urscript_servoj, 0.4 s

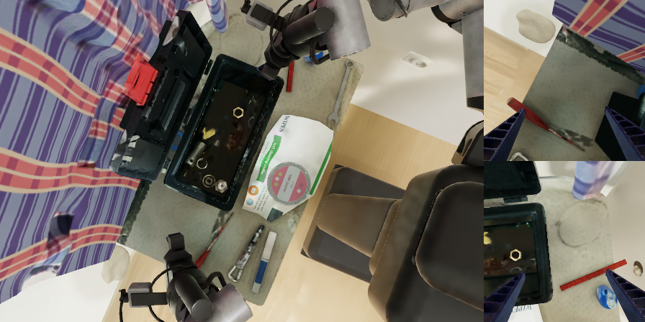R joints -80 -83 52 -105 -84 84 -40, 462 -300 193, 43 -4 -90, -8 -100 0, 102. L joints -54 48 -10 -107 48 109 25, 490 246 163, 50 2 -87, 42 -88 22, 103. Camera 398 19 984, 3 -6 -100, -93 -38 0
servoj([-1.4003, -1.4432, 0.8994, -1.8297, -1.4644, 1.4612, -0.7000]) # right
rq_move(3) # right
servoj([-0.9398, 0.8375, -0.1746, -1.8717, 0.8353, 1.9079, 0.4304]) # left
rq_move(0) # left

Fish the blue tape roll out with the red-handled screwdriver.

rq_move(0) # right
servoj([-0.9942, 0.9175, -0.2450, -1.7058, 1.0010, 1.9083, 0.2183]) # left
rq_move(10) # left
